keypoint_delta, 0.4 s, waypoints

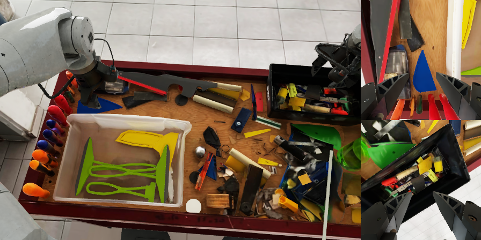R 408 618 428, -4 99 12, -78 -11 61, 51. L -242 683 401, 1 100 0, -9 0 -100, 71. Camera 745, 0 90 43, 100 0 0

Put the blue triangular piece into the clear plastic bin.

R500500500504501497497500503 L503552501503500521497501478
